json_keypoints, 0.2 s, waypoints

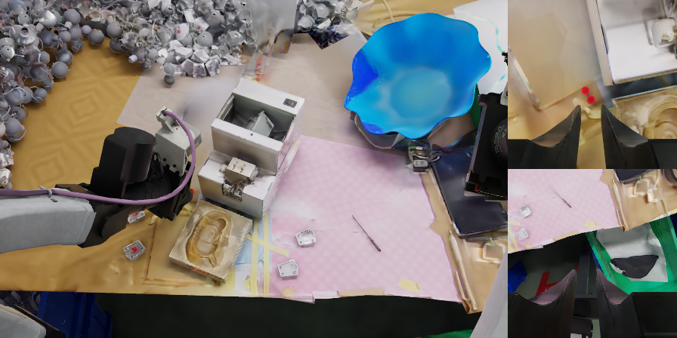R 280 -271 316, 48 1 -88, -1 -100 -1, 19. L 331 132 36, 72 -30 -63, -36 -93 3, 20. Camera -63 -99 802, 52 14 -84, 26 -97 0
{"right": {"points": [222.4, -271.5, 420.6, 280.6, -251.4, 315.8, 280.3, -290.4, 315.4]}, "left": {"points": [245.0, 167.9, 111.8, 324.2, 113.8, 37.1, 338.3, 150.7, 35.8]}}

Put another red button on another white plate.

{"right": {"points": [221.8, -271.6, 421.1, 280.3, -251.5, 316.3, 280.0, -291.3, 316.1]}, "left": {"points": [248.6, 171.7, 105.8, 327.4, 116.8, 31.1, 341.8, 153.7, 29.7]}}
